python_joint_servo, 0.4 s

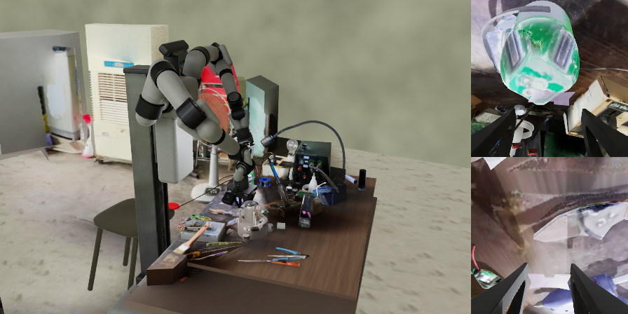R joints -67 32 -100 -101 -125 -43 2, 306 -60 27, 5 17 -98, -97 24 -1, 38. L joints -69 90 -103 -142 -63 -4 -54, 238 211 136, 24 10 -97, -38 93 1, 59. Camera 830 -1591 823, -32 88 -34, 94 34 0
right.servo_j([-1.164, 0.564, -1.753, -1.764, -2.190, -0.750, 0.041])
right.gripper.move(0.038)
left.servo_j([-1.207, 1.571, -1.798, -2.470, -1.100, -0.068, -0.945])
left.gripper.move(0.059)

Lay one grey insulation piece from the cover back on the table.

right.servo_j([-1.185, 0.508, -1.807, -1.713, -2.156, -0.692, 0.032])
right.gripper.move(0.049)
left.servo_j([-1.194, 1.566, -1.785, -2.470, -1.092, -0.063, -0.947])
left.gripper.move(0.061)
